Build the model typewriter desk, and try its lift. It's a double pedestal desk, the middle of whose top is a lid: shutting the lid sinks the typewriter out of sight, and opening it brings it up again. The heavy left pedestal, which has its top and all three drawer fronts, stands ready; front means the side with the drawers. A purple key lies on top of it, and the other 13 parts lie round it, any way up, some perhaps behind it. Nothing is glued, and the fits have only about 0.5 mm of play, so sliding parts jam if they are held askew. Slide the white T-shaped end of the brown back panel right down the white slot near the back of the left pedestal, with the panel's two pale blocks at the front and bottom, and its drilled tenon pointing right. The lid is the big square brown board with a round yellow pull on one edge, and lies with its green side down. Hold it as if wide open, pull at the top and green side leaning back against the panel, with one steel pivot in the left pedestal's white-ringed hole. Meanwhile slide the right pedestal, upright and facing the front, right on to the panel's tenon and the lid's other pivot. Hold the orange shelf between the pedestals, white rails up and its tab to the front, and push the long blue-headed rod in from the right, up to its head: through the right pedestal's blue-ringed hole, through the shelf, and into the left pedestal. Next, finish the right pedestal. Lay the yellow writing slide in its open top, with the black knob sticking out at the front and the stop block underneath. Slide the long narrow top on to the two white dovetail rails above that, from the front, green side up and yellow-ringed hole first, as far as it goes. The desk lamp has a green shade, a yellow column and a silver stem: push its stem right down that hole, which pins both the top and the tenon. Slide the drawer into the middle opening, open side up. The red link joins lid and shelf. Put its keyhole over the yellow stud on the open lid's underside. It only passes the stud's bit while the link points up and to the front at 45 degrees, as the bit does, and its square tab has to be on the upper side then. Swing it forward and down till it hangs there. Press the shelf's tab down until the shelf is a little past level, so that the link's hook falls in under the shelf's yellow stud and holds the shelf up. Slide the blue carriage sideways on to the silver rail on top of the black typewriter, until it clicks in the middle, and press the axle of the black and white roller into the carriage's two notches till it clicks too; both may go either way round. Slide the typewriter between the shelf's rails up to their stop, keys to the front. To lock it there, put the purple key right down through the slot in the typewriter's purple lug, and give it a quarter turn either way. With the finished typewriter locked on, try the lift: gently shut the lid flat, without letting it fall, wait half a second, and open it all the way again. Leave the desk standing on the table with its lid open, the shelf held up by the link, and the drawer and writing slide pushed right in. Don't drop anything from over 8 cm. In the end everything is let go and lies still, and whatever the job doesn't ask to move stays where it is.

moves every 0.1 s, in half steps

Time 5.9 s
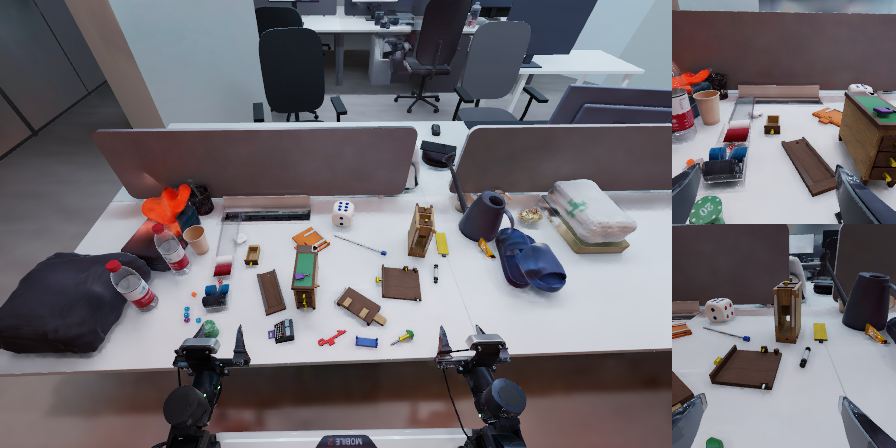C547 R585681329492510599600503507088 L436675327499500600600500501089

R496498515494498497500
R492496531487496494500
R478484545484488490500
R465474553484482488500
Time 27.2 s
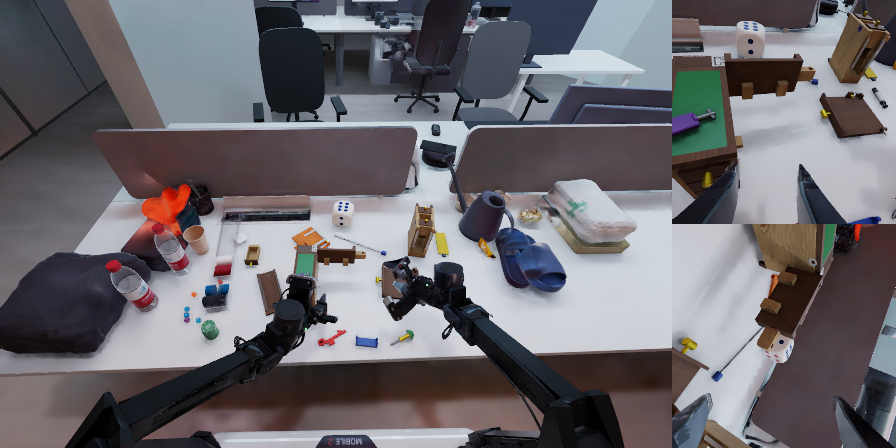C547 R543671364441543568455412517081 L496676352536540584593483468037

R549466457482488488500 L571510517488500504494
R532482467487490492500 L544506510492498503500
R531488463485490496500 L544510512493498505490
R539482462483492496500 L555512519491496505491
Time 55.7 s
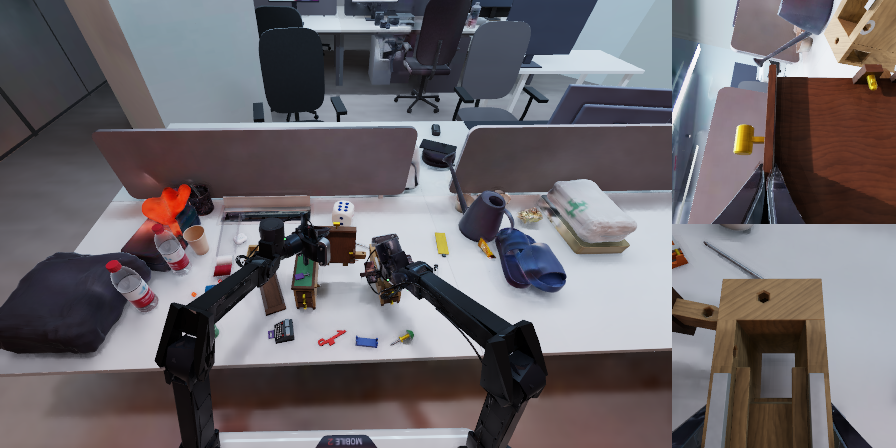C547 R543688380498576565599491514062 L500662394577519561499596472006

R491528493494520513490
R491526495496520515490
R495520497495514509490
R495518497497512506490
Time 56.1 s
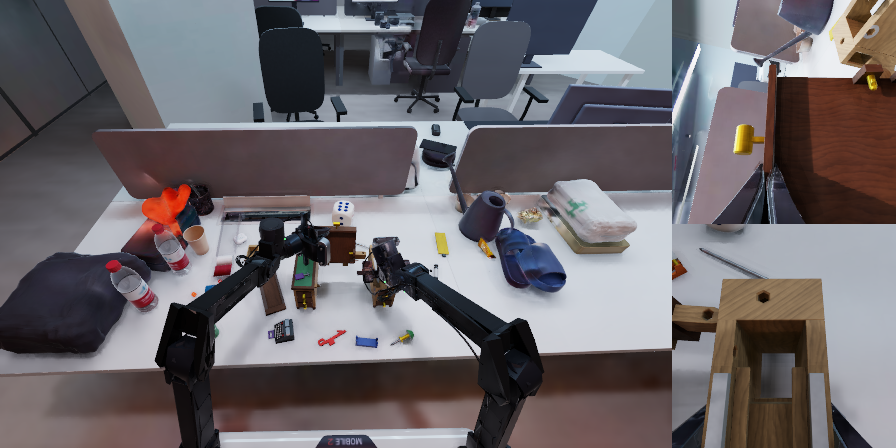C547 R542689380497577564600499506062 L500662394577519561499596472006

R495522497497512506490
R497518496497510505490
R502516498498506500490
R504516497
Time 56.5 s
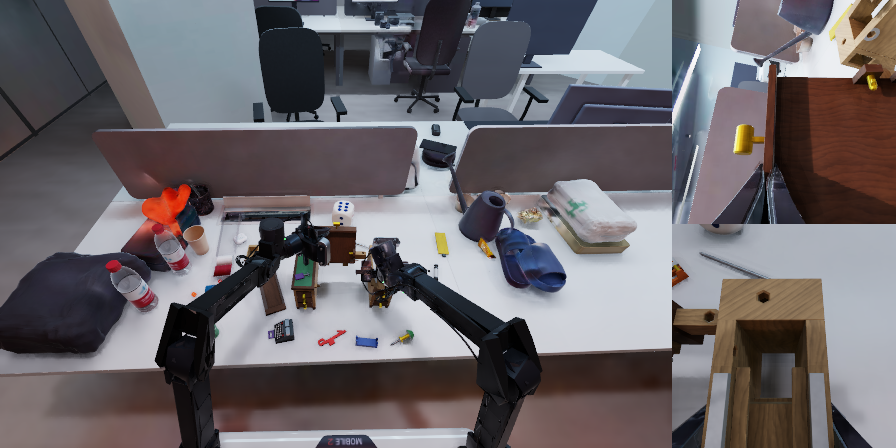C547 R540690380497577564600503501062 L500662394577519561499596472006

R504516497
R506516497495502497490
R506516497495502497490
R503514495
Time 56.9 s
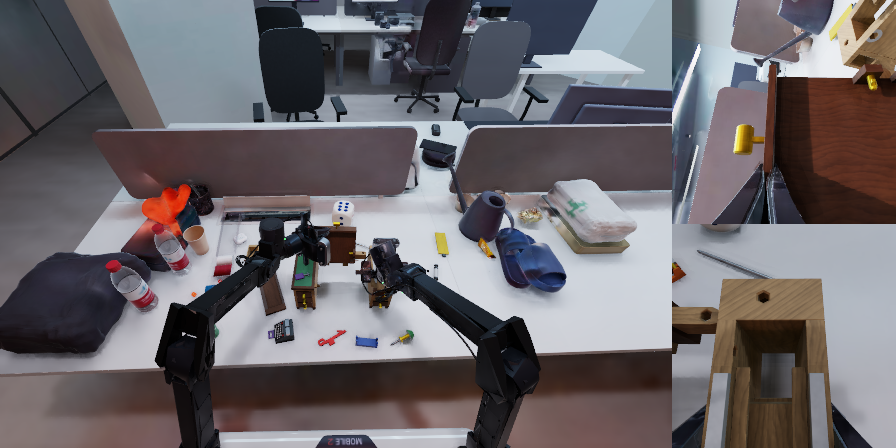C547 R541691380497577564600503501062 L500662394577519561499596472006

R504508497
R504506497
R502506498
R502504498
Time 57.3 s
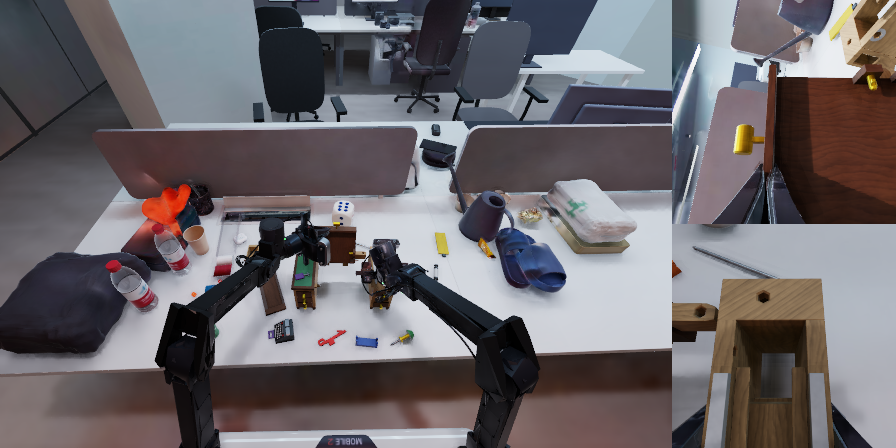C547 R541692379498577563600502500062 L500662394577519561499596472006

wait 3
R494502501
R490506501
R490506501
R490504501
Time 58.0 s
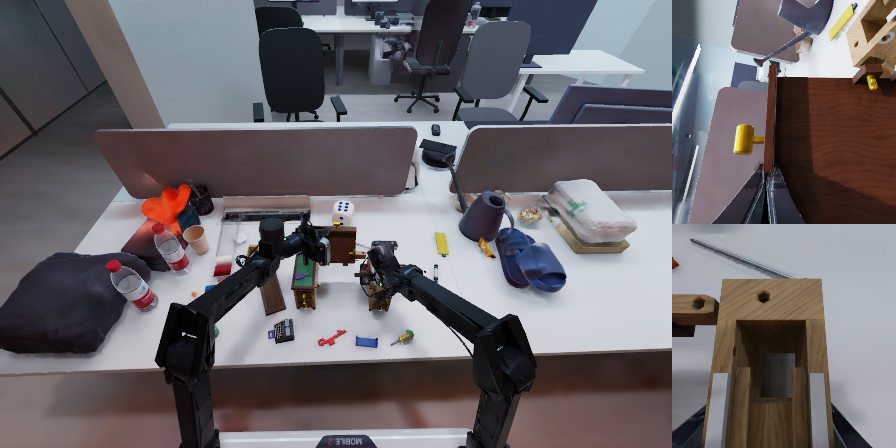C547 R540694379499578562600501501062 L500662394577519561499596472006

R488502502
R490500503
R492500503
R494500503
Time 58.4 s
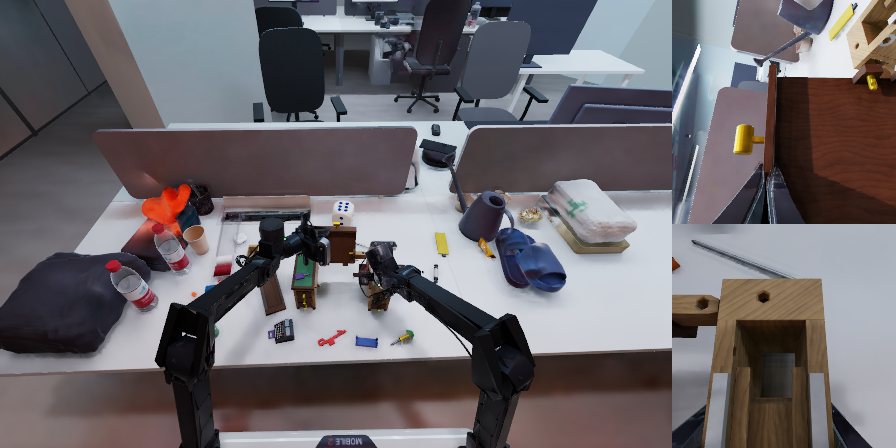C547 R539694379499578563600501500062 L500662394577519561499596472006

R496500503
R496500501
R496500501
R496498503
R496498501
R496500501
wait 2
R492500501
R488500500
R484500498
R484500498
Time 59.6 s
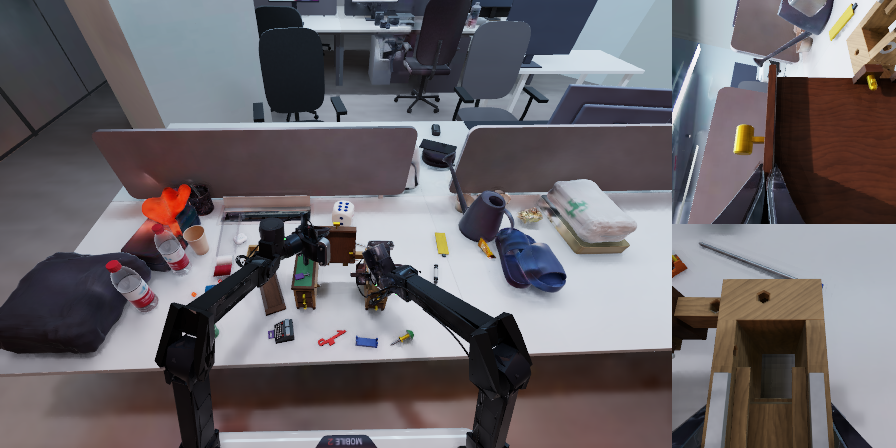C547 R537694379498577563600502501062 L500662394577519561499596472006

R490500497498500498490
R490500497
R487500496
R491500495
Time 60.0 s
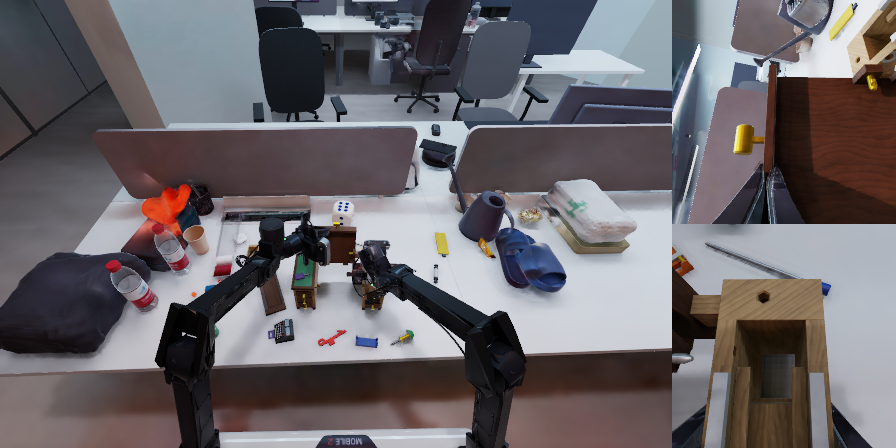C547 R535694380498577563600501501062 L500662394577519561499596472006

R499500496
R503500495
R503500495
R504500497
R504500497
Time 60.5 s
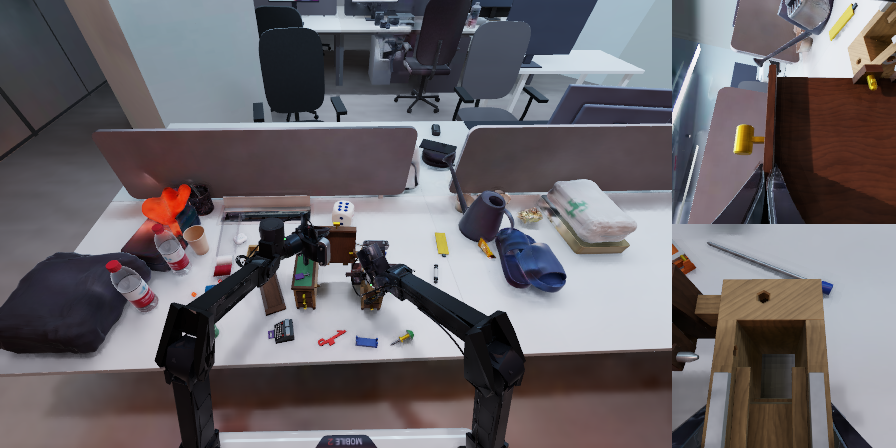C547 R534694380498578563600502501062 L500662394577519561499596472006

R504500497
R504500497
R504502497
R504502497
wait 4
R494500499502498500490 L502500502498498500495
R488500500 L503502504496498501495
R486500500 L501502506
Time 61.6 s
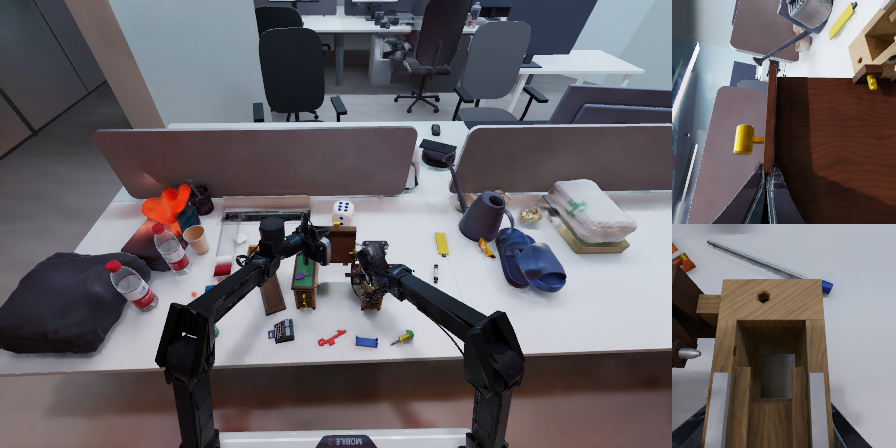C547 R533694379499578563600501501062 L500662395577519561499596471006

R484500502 L501502504
R480500503
R476500503
R476500501
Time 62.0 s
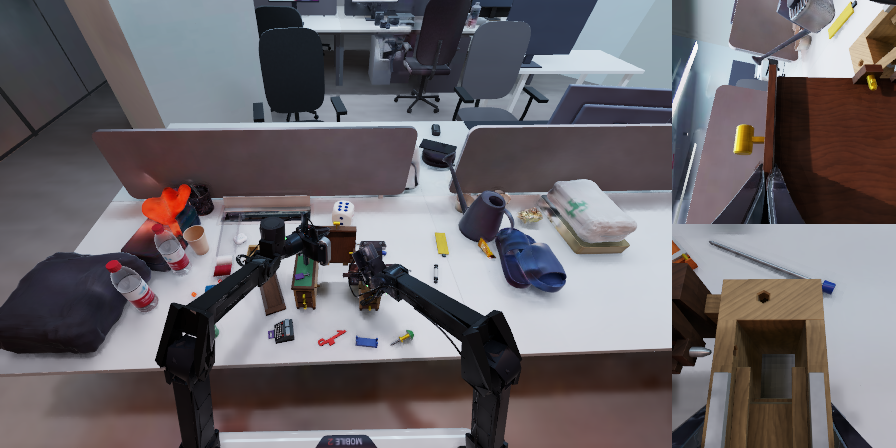C547 R532694379500577563600500501062 L500662395577520561499596471006

R476500501
R476500501
R480500501
R484500502
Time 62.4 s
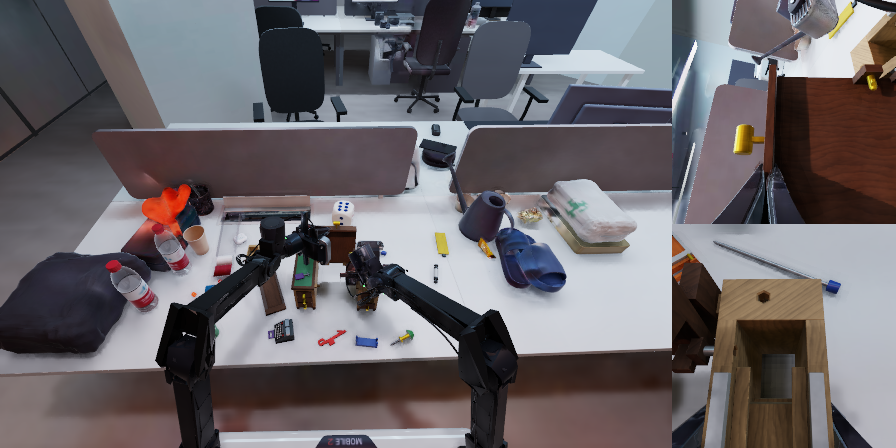C547 R530694379500577563600500500062 L500662395577520561499595470006

R486500502
R486500502
R486500502
R486500502
R488500502
R490500501
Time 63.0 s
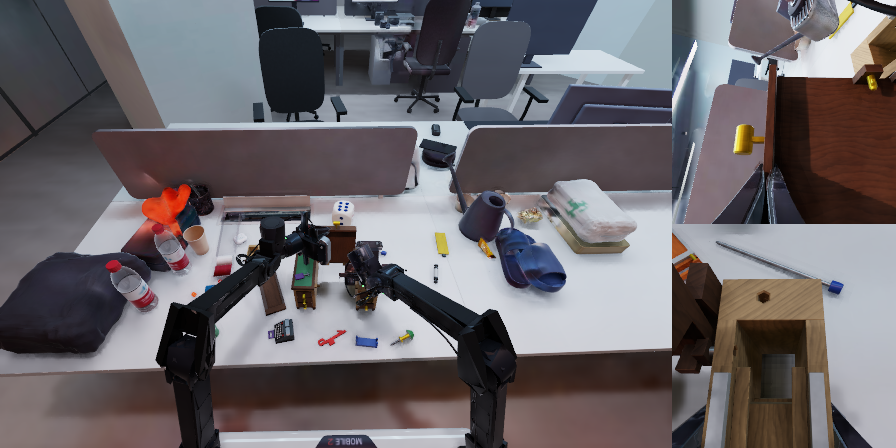C547 R529694379499577563600500501062 L500663395577520561499595470006

R492500501
R496500501
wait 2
R496498501
R494498499
R496500499
R496500499
R494500499
R496500499
R496498499
R496498499
R496498499
hold
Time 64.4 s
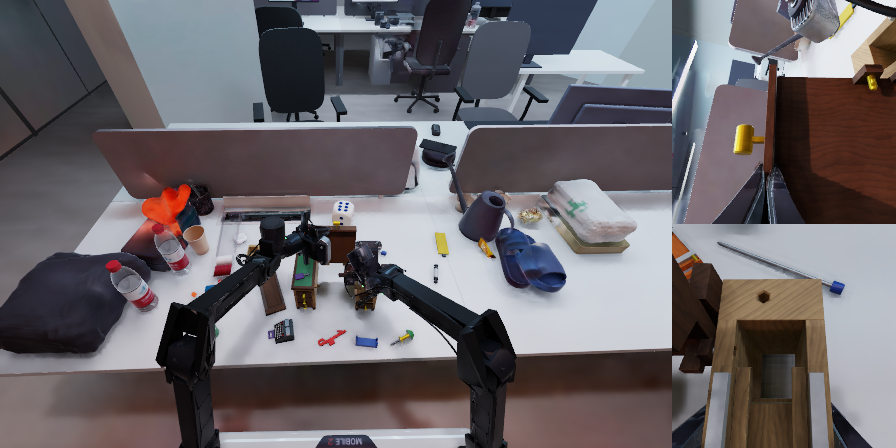C547 R529694379499577564600500501062 L500662395577520561499595470006

hold
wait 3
R502502500500502500490 L501502504496500501495
R506504499 L501504506492500501495
R506504499 L499504508490500501495
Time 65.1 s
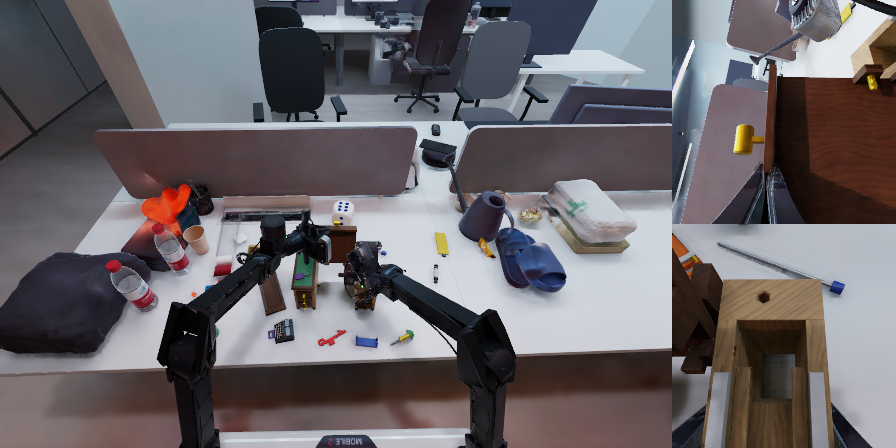C547 R529694379499577564600501500062 L500663395577521560499595468006

R504502499 L499504506492500501495
R504502499500502500514 L499504504494500501514
R504502497498502500510 L498502502496500501511
R506502499498502498509 L498502500498500500508
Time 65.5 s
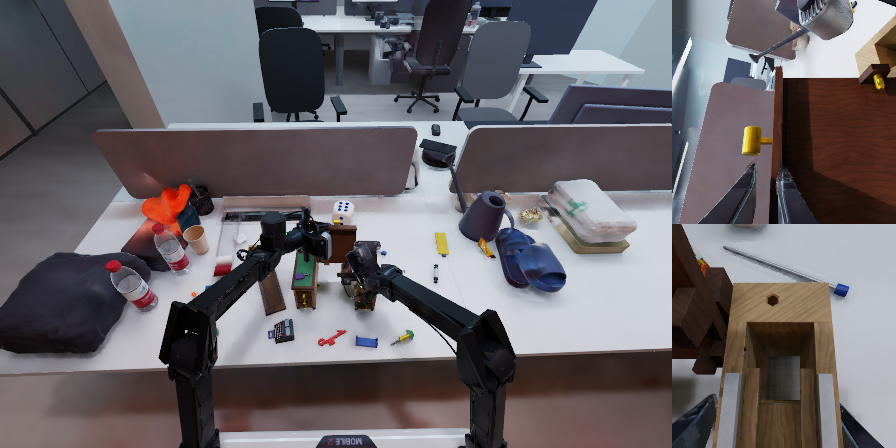C547 R528693379498576565600502501072 L500662397577522560499594467016

R514506498 L498510498
R514506496 L498510498
R512508496 L498510498
R512492482 L482506484
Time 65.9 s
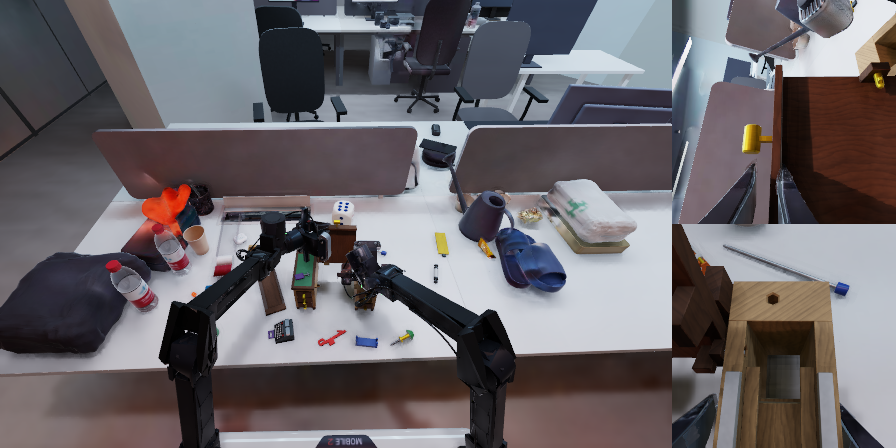C547 R528693379498577564600502501072 L500662397576522561499594467016

R510472468 L468500470
R508454455 L458486461496500499500
R507450449 L456480462495500495500
R511450448 L461490463484496486500
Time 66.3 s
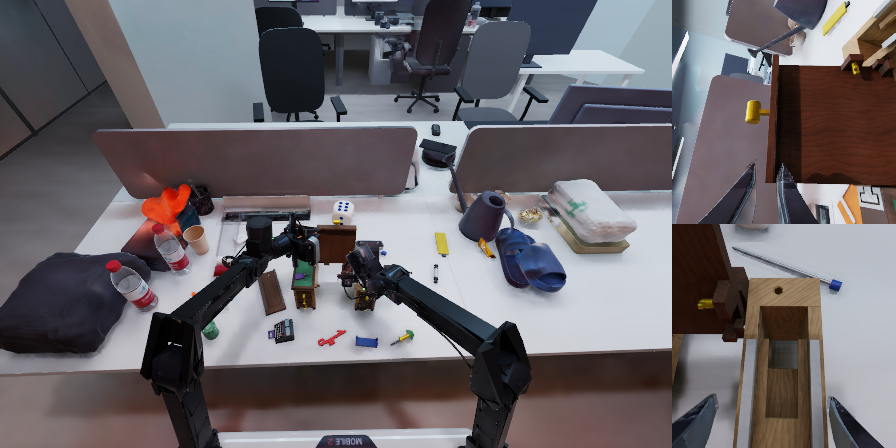C547 R527684371497577564600503502072 L492661391576524561501593463016

R513450450499500496500 L471498462475494479500
R530450486497500494488 L476498461470492476500
R545450520495500493488 L479498463472492476500
R544468526495500491493 L484498472479494481500
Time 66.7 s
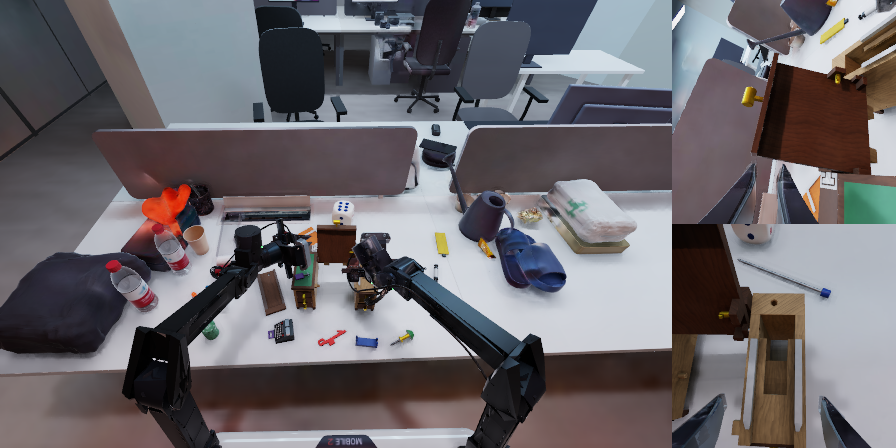C547 R531673370496577564600504502061 L487662384575524561515585449016

R542492539490486489486 L486502470479494479508
R535508550484472488487 L483506464475494477508
R531508548486474490493 L488502471479496481505
R529514549491470491491 L488504471479494481507
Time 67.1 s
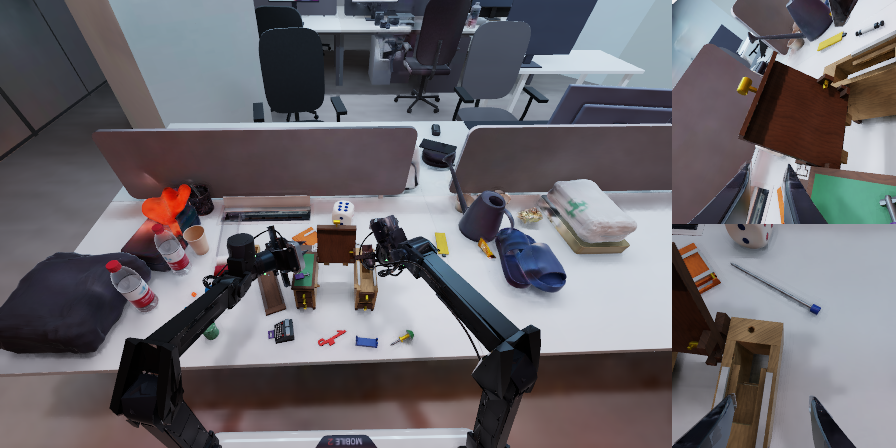C547 R538671380491581558599500514047 L484663379575524561526575439025

R523518553491462493491 L487510463475494477507
R522518545493470493495 L488506471479496481500
R523522547497470492491 L490506469477494479506
R518526554497462494491 L489510461474492475506
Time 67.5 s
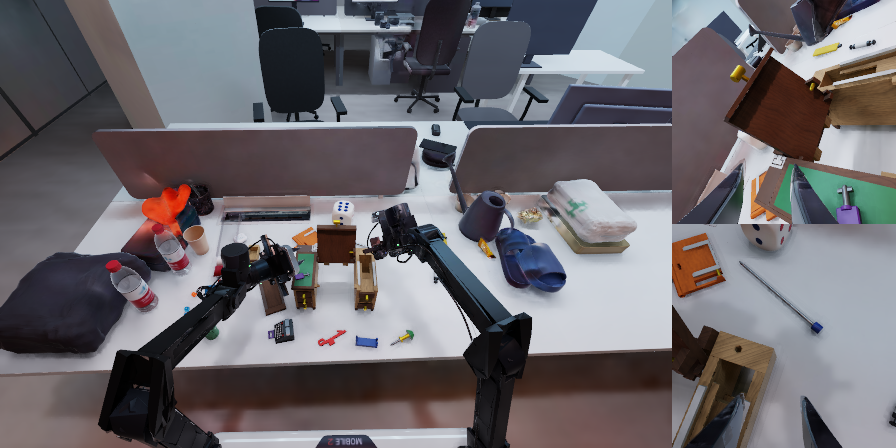C547 R541673390481582554594499534035 L481665373575524562538561430034

R516524542497470496494 L492508471479496483500
R520528542502470498491 L490508473479496481509
R513528549504462499491 L487514463474494475508
R512538561508456501495 L486518456468492472510
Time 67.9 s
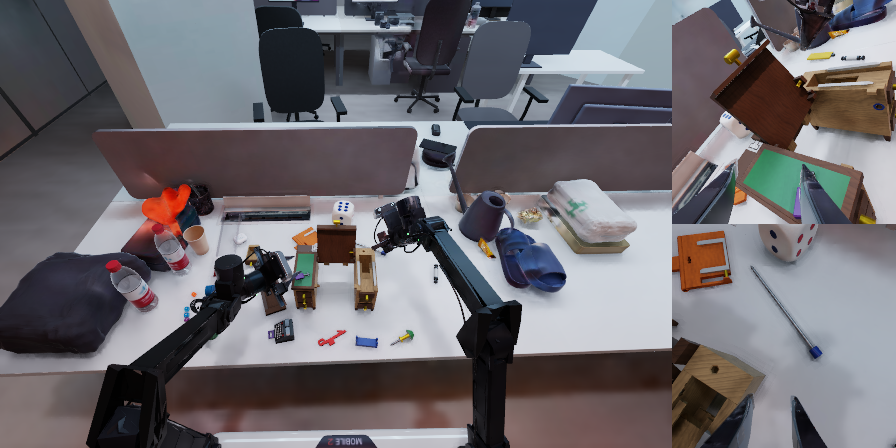C547 R544677400470581550585499552024 L478668366575524562548544424044

R516546560510456499500 L488516455468492470506
R509546553514454500500 L488518455468492470505
R501544548516454502500 L488520455468492470500
R498546545518456502500 L491516461470492472500
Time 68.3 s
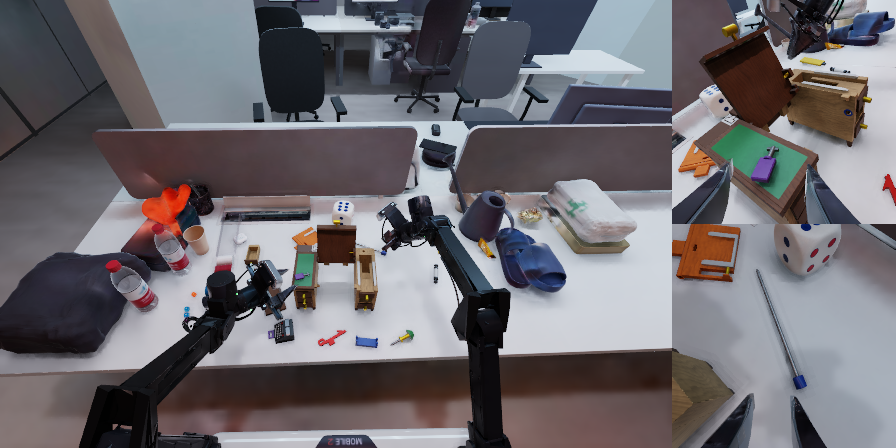C547 R547686410456577547569495572024 L476672358575523562559519421050

R498548543521456503500 L491516465472492474500
R495550537521456503500 L494510473479494481500
R494552533523458505500 L497506480484498486500
R491550523517470504500 L499500490491500491500
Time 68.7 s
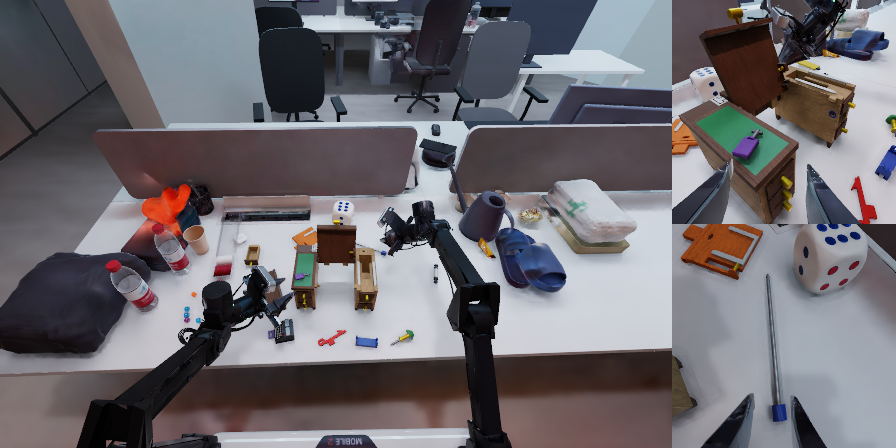C547 R546695417443570543549487586024 L474674354575522562563503422050

R488544518510482503500 L501502496495500495500
R490534516506488501500
R492528513504490501500
R493524507502494502500
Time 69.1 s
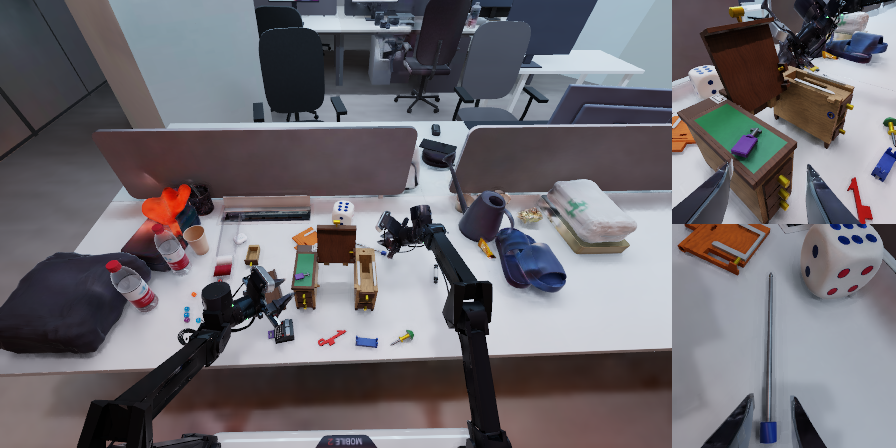C547 R545700420440567542544483588024 L474674354575522562563501422050

R494524503
R496522503
R494526501
R494528499
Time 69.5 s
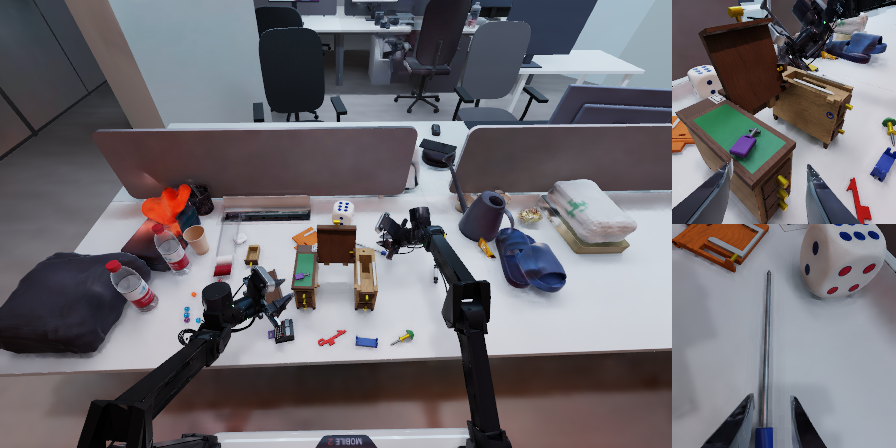C547 R544702421439567543543482588024 L474674354576522562563501422050

R494526499496496501500
R494524499
R497518496
R497512496
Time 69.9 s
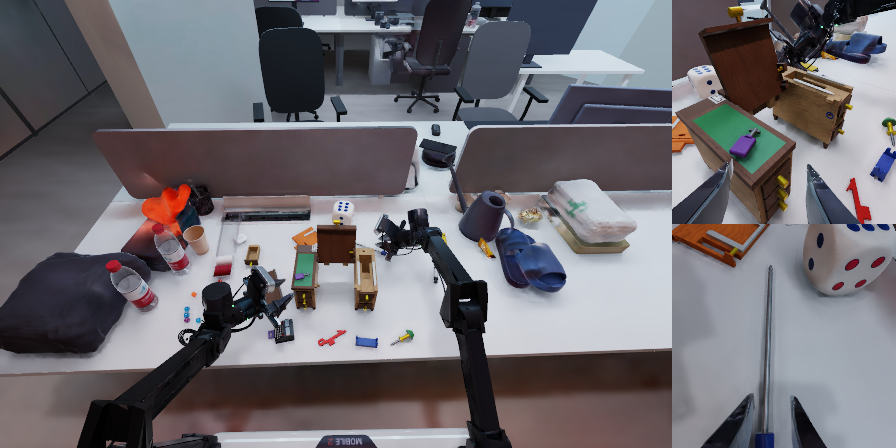C547 R544705422439567542543483589024 L475674354576522562563501422050

R497508496
R497508494
R499510494
R497510494
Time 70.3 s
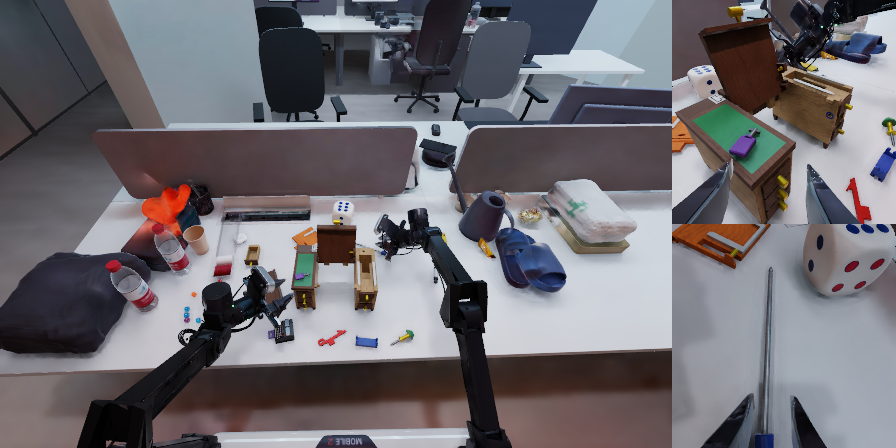C547 R544705422438567542542483589024 L475674354576522562563501422050

R499510496
R500506498
hold
hold
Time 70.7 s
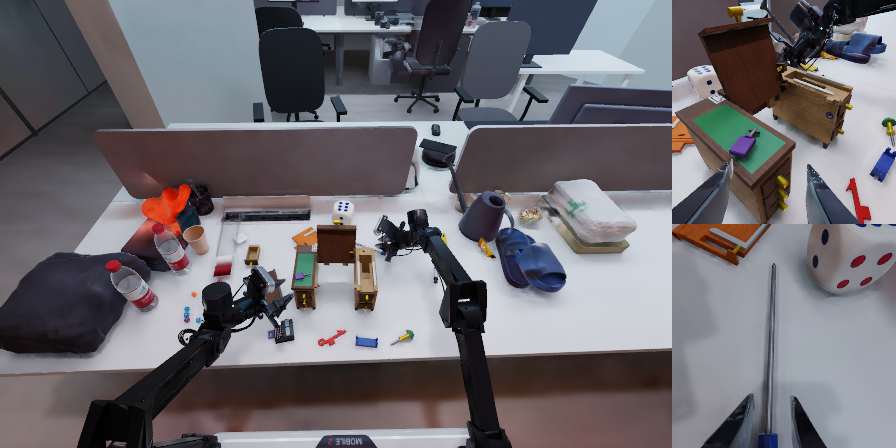C547 R543706421438567541542484589024 L475674354576522562563501422050

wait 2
R496518503
R493532505
R493532505
R492528503
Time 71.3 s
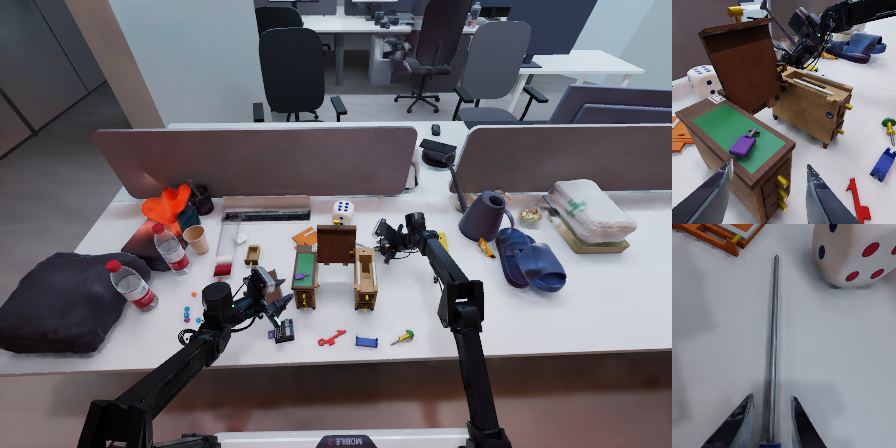C547 R543711422438567540541485590024 L475674354576522562563501422050

R493520507
R493520507504500499500
R495520505
R495514507
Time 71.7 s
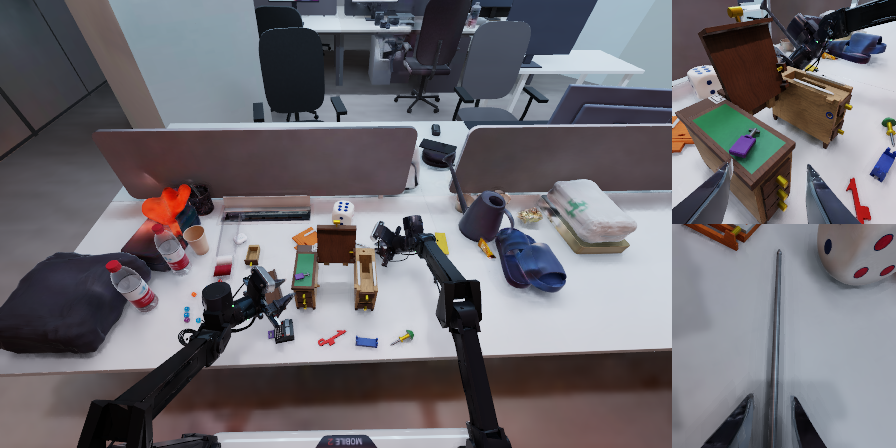C547 R541714422438567541541484590024 L475674354576522562563501422050

R495514507
R495516507
R495512509
R499506508
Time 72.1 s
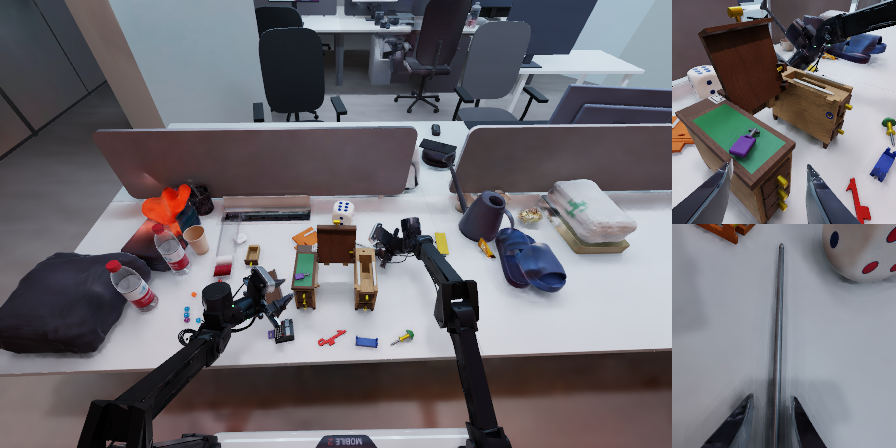C547 R540717423437567540540484590024 L475674354576522562563501422050

R501502506
R503498506
R503498506
R503498504
R503500504
hold
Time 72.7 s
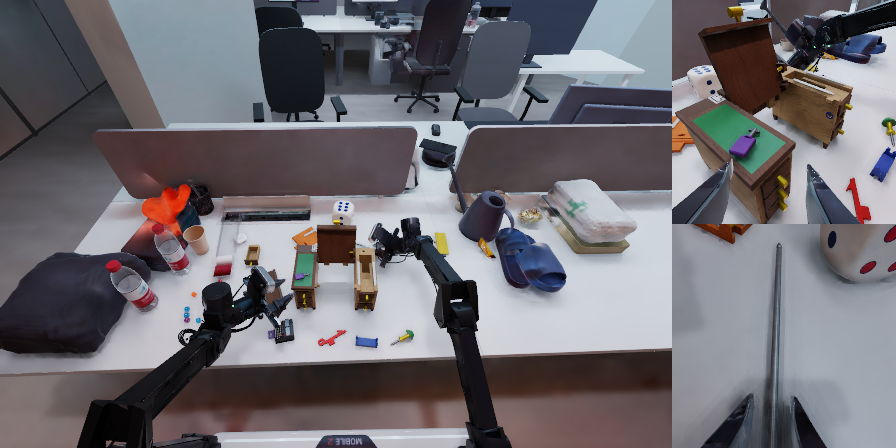C547 R540717423438567541541483590024 L475674354576522562563501422050

hold
hold
hold
hold
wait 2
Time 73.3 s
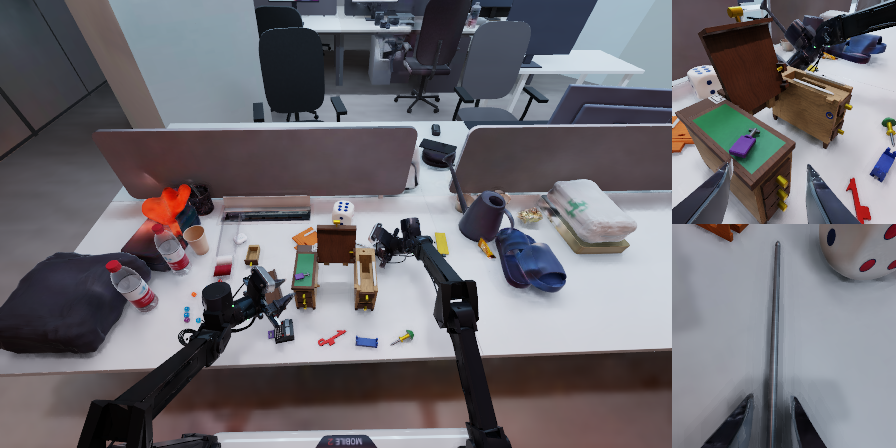C547 R540717423438567541541483590024 L475674354576522562563501422050

R500498500500500500476
R500498500500500500476
R500498500500500500489
R500498500500500500495
